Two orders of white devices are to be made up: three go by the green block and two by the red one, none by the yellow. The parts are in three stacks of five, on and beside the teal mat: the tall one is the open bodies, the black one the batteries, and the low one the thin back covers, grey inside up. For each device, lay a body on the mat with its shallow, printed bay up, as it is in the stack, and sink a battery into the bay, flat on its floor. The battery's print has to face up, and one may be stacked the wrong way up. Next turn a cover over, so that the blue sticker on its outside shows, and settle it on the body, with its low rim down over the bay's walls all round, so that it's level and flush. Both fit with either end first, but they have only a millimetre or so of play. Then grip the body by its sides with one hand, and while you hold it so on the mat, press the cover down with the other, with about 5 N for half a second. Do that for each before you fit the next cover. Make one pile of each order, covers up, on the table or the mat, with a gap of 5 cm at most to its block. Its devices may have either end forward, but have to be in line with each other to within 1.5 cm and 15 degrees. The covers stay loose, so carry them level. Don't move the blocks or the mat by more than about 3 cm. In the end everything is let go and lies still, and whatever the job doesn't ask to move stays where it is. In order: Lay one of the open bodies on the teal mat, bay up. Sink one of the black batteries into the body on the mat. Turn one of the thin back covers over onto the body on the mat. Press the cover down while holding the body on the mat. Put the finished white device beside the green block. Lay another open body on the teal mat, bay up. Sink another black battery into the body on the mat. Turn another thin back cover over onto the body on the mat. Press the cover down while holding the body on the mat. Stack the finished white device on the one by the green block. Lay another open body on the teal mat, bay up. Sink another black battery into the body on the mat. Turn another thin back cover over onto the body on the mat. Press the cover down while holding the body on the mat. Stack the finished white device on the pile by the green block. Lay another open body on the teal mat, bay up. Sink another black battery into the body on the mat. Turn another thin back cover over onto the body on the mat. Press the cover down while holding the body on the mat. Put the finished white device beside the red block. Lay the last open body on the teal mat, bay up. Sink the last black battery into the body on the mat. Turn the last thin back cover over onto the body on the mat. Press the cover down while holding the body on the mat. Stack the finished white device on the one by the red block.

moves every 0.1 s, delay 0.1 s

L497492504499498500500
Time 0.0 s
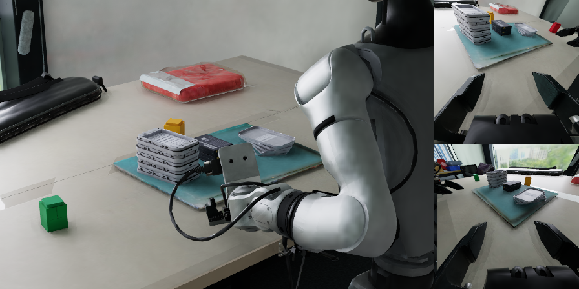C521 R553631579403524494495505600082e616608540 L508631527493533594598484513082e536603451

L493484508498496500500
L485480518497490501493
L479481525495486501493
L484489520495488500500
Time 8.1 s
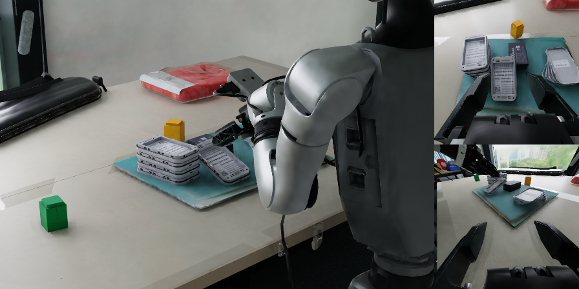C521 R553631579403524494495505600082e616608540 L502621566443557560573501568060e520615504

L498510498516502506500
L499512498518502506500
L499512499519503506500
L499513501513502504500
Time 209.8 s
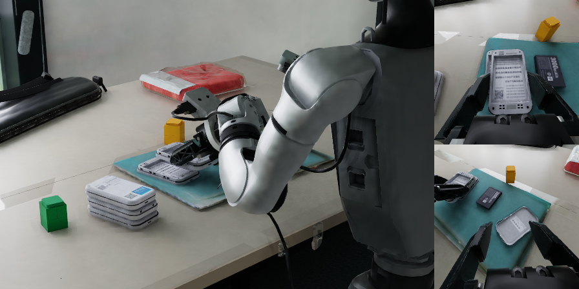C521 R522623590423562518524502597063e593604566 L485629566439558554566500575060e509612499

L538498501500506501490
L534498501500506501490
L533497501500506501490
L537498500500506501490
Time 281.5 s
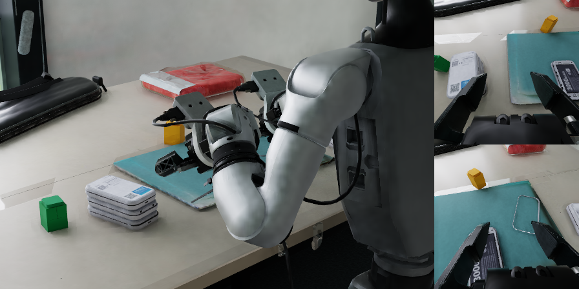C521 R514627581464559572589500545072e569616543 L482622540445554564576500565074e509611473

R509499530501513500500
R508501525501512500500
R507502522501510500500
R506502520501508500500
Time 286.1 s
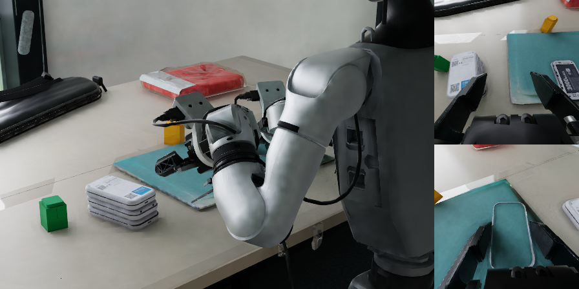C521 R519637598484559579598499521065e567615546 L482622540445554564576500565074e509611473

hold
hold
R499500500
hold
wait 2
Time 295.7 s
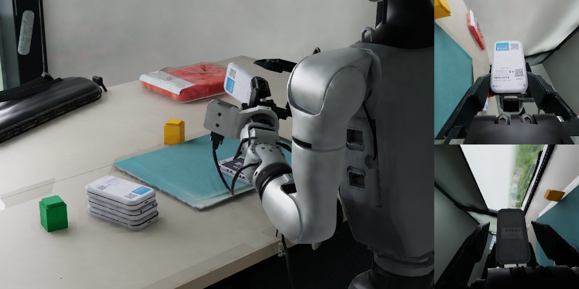C521 R512601585404481522485597519072e582619542 L513602576493484598519403485059e526619489

R519510510511503483500e510499505 L500512495486498514490
R517511508513503481500 L500513494485498516490
R515512506513504481500 L500513493484497516490
R514513504513504481500 L499514493484497516490
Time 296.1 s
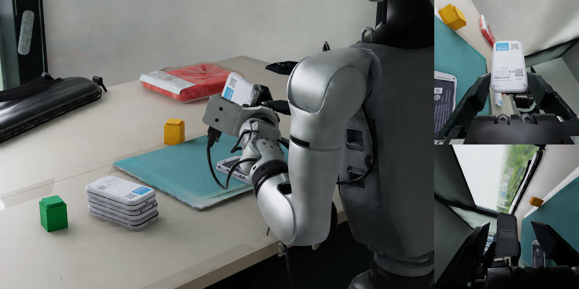C521 R518604588403497523504595531072e586619545 L513606575492500600534406502059e524619487

R513513504513504481500 L499513493484497516490
R512512504514504481500 L499514494484497517490
R512513504513504481500 L499513494484497517490
R512514503513504480500 L498513494484497517490
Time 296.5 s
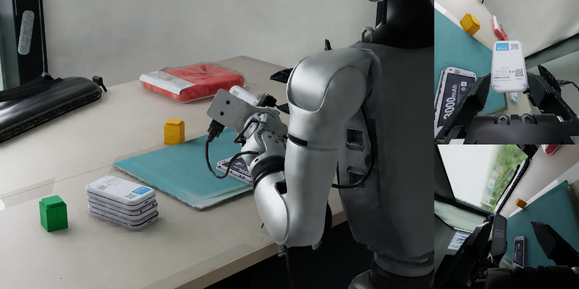C521 R522609589405514527525586545072e590618546 L513612573487517598550416521059e522618486

R512514503513504480500 L497513493484497517490
R512513503513504480500 L497513493484496517490
R513513504513504480500 L497514492484496516490
R513513504513504480500 L497514492484496516490
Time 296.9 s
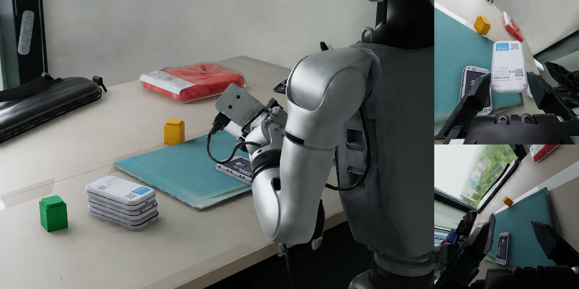C521 R526613589411530534545569556072e593617547 L513617572480533592563433538059e520618487

R513514505513505480500 L497514493484497517490
R513514505513505480500 L496514493483497517490
R514514505514505480500 L495514492483496517490
R515513505514504480500 L495514491483496517490
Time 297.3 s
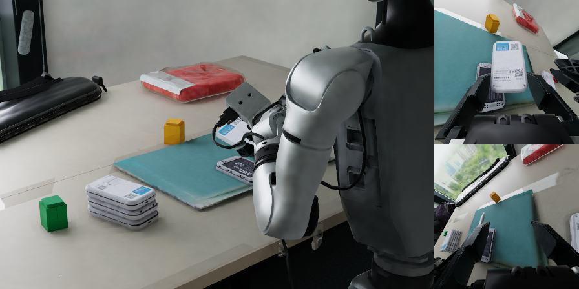C521 R530617590421543543560548563072e594616548 L512622569470546584573455551059e519618490

R515513505514504480500 L496515492484496516490
R514512505513505480500 L496515493484496516490
R511509505509504486500 L496510495489497511490
R510508505508503488500 L496509495490498510490
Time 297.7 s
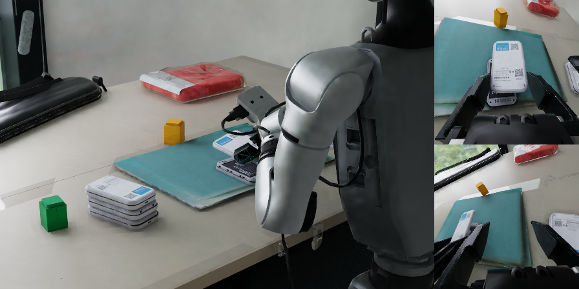C521 R533621590432552552570524567072e595616549 L512627567458554573577478560059e519617494

R509506506508503489500 L496509495491498509490
R509507505508503489500 L497508496491498509490
R509505505506503491500 L497508497493498507490
R508504505506503492500 L496508497495498506490
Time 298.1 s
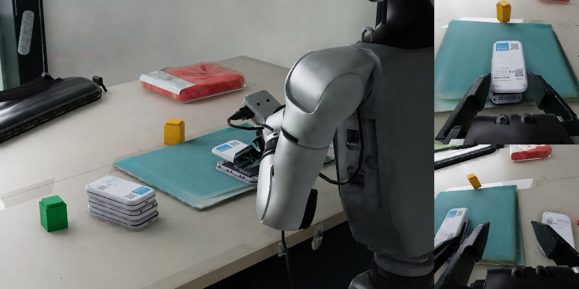C521 R535623590439555557573511567072e596616549 L512630566453557567578492562059e519617495

R508504505505503493500 L496509497496498505490e509502499
R506502505504502495500 L497506499498498504490e508502499
R505501505502502497500 L496503499499498503490
R505501504502502498500 L495500499
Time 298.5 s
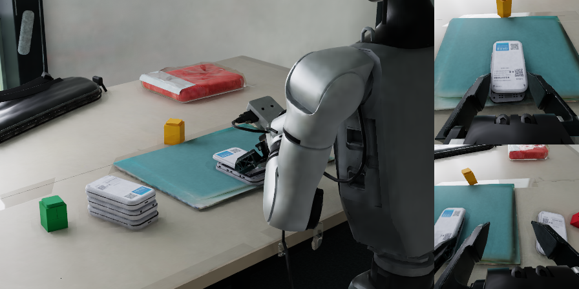C521 R536624591443556560574504567072e596616549 L512633565450558564578498563059e521617496

R504500504 L497500499
R504500504 L497500499
R503500504 L497500499
R502500503 L498500499
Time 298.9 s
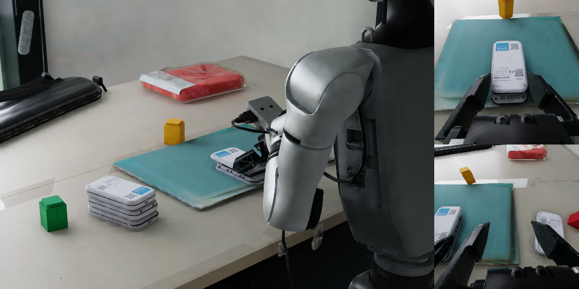C521 R537624591444556561575502567072e596616549 L511633565448557564577499564059e521617496

R502500502
R502500501
hold
hold
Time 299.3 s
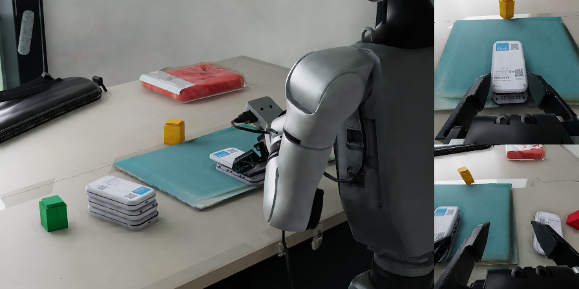C521 R537625591445556561575501566072e596615549 L511633565448557563577499564059e521617496

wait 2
L503502495501500499490
L507503490501499497490
L509503491502500497490
L508504493
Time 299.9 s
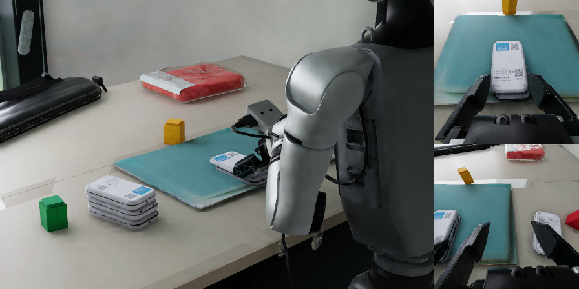C521 R538624592445556562575501566072e596615549 L511634563448558563576497565059e522618493

L505504496
L504504498
L504503499e507501498
L504504500e508501499
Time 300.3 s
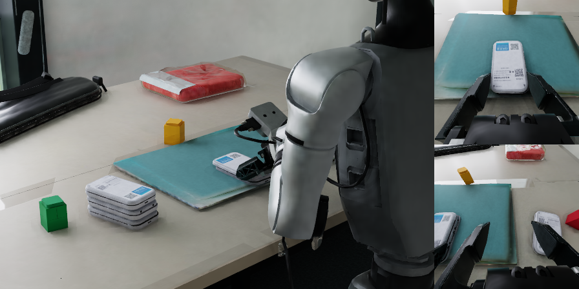C521 R538624592445556562575501566072e596615549 L512634562448557564575495566059e523618491

L504504500
L501501501
L502501501499500501490
L502501501498500502490
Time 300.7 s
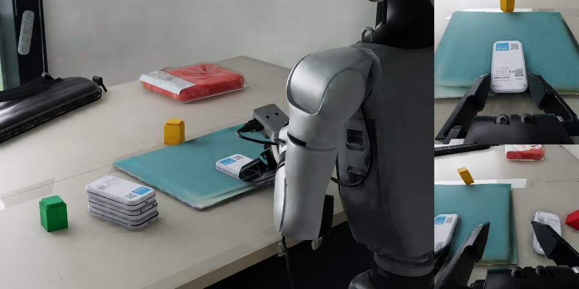C521 R538624592445556562575501566072e596615549 L514635562449557564576496565059e525619492

L502502500497500503490
L502502500497500503490
L501502499498501502490
Re503497504 L501502499
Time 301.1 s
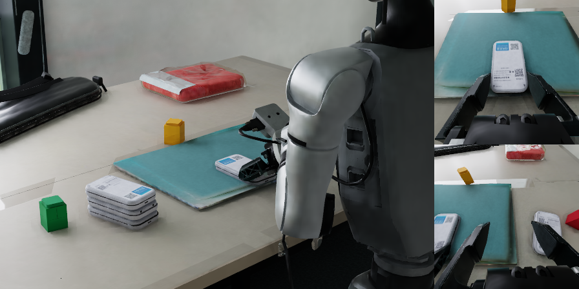C521 R538624592445556562575501566072e596615549 L513635562447557562575499566059e525619492

Re504497504 L501501499
R498501499 L501501499
R498502498 L502501499498501500514e506501500
L502501499499501500512e506501500
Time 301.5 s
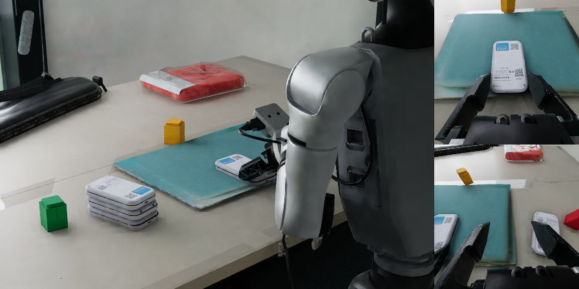C521 R538624592445556563576501565072e597615550 L513635562447557563576499565059e525619493

L500501499499500500507
hold
hold
hold
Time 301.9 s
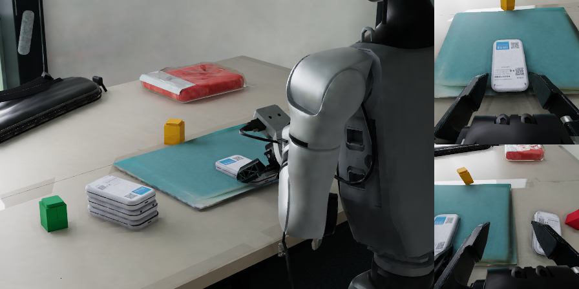C521 R538624592445556562575501566072e597615550 L514635562447558562576501565070e526619493

L501494501
Re500499501 L501495501e498500503
L501491500
L500488500500503499500
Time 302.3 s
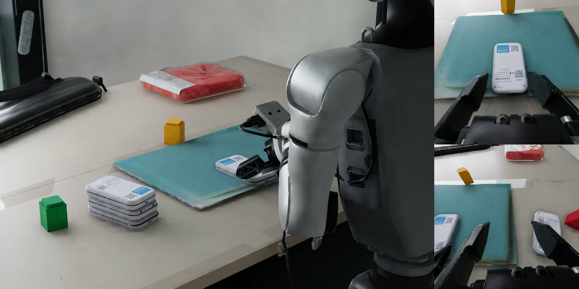C521 R538624592445556562575501566072e597615550 L513633562446557562576501565070e526619494

L499484500500506498500
L493486500499511496460
L489490500498516495460
L487494500497520494460
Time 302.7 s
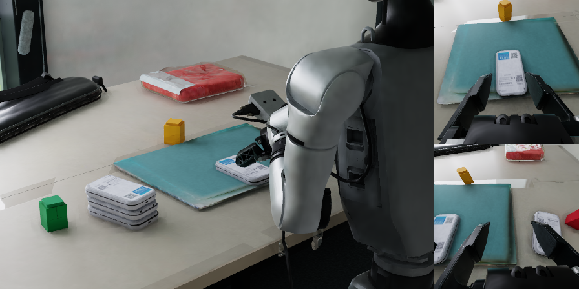C521 R538624592445556562575501566072e597615550 L511628562452558566581500559046e523618495

L487495500497521493463
L487496500497521492476
L487497500497521492494
R494501492 L487498499497520492500
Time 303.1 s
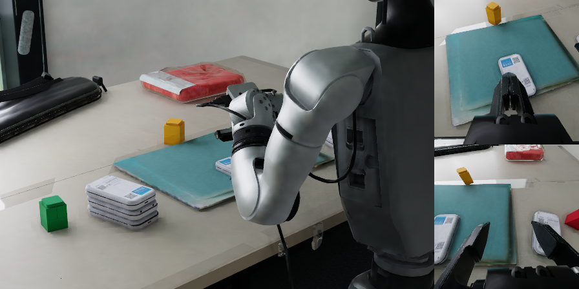C521 R538624592445556562575501566072e597615550 L506626562474563573593496537000e511614495

R487502484 L486497499497520492500e458471487
R479502475 L487497499497518492500e462469487
R475502471 L489497501498516492500
R477502472 L493497502499513493500
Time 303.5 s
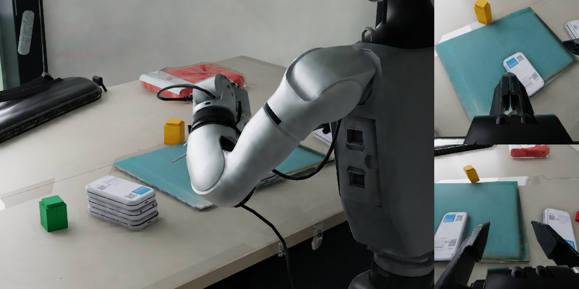C521 R533626586445557561576502565072e593617547 L502625561497567574599490513000e497604491

R476502471 L487497501499511496500
R475502470502500500500 L487496501499511496500
R473503467e479504486 L485496501499511496500
R481501477 L488496501500507497500
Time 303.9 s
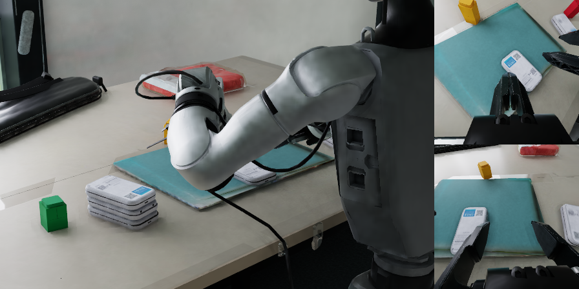C521 R525627576446557562576501565072e586619542 L500624560515568572599483496000e491597490

R482501478501500501500 L487496501500506498500
R482500478 L487495502500507498500
R485499483e489500493 L486495502500504499500e494487501
R488499486 L488496501500504499500
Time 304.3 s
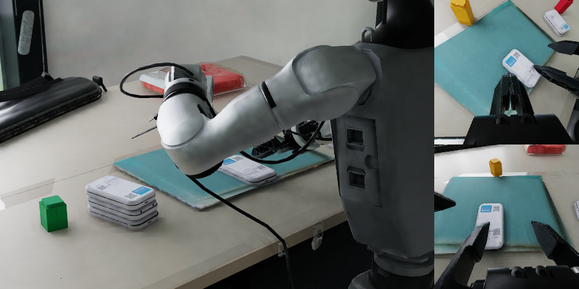C521 R519628568446556563576500565072e581620539 L498624560525569568597480486000e489592490

R492499491e495499500 L491495501e497493500
R494499493e497499503 L490495502e498496500
R492498492 L490494502502500500500
R493499491e495499500 L490493502e498495500
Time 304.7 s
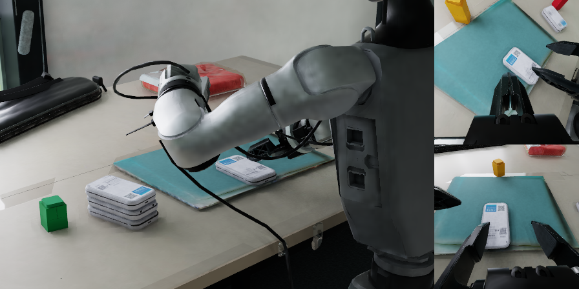C521 R517628566447555564577499564072e580620539 L497624559529569566596478481000e488590490

R492499491 L490493502502500500500
R495498494e497499502 L491494502e498496501
R493499492 L488493503501502500500
R494499493e497499503 L489493503e498494502
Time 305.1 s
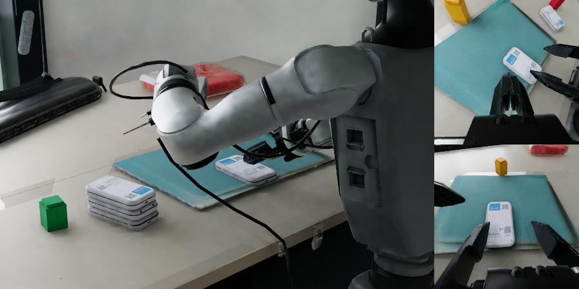C521 R516629565447556564577499564072e579619539 L497624559532569565595476478000e487589491

R493500491 L487493502501502500500
R494499493e497499501 L490494501e498496500
R494500492 L488493502502501500500
R493499492 L488493502502502500500
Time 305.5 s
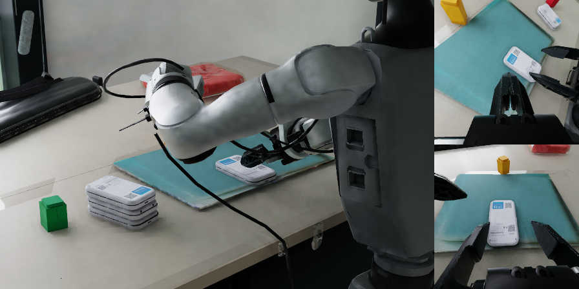C521 R515629563447556564577499564072e578619540 L495624559536569563593475474000e487588492

R494499494e496499500 L488493502e498494502
R494498494 L488493502502501500500
R495498495 L490493502
R496498495 L488492503501502500500
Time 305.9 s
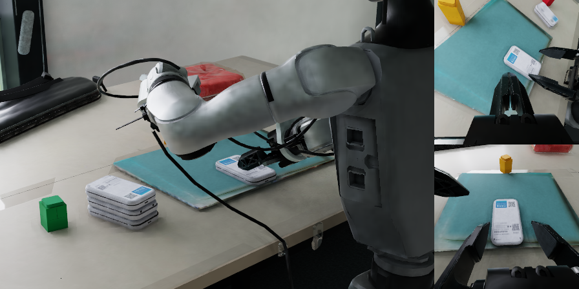C521 R514630562447556564577499564072e577619540 L494624559539568562592474470000e486587493

R496496496 L487491502501504499500
R497496497 L487492502
R497496497 L491495502
R497496497 L494494503
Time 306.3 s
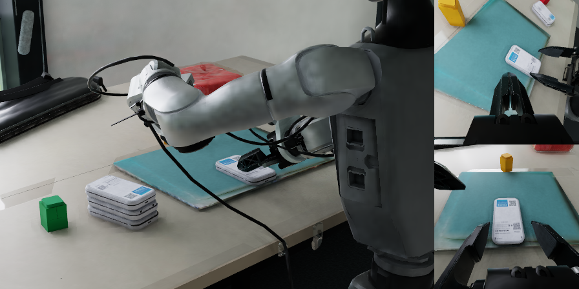C521 R513631561447556563576499564072e577619539 L492623559544568559590472466000e486585494

R497497498 L494493503
R498498499 L494493503502498501500
L494493503502498501500
L494493503
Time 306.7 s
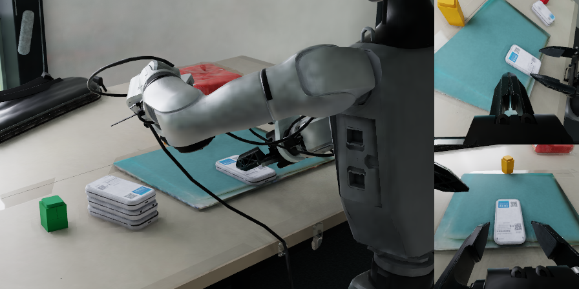C521 R513630561446555564576500565072e577619539 L492623559544568559590472465000e486585495

L495495502
L497497501
hold
hold
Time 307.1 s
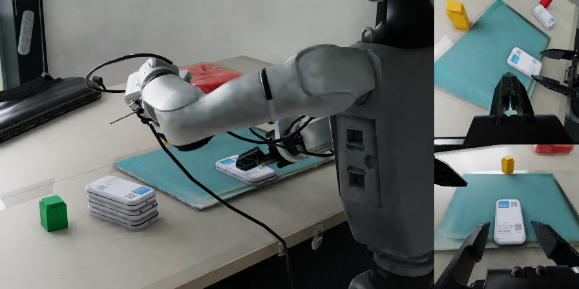C521 R513630561446555564576500565072e577619539 L491621560542568560590473466000e486585495

hold
R501506498502500502500
R501506498503500502500e507501501 Le500500499
R503512497504500502500
R503509498503500501500e508501502 Le500500499
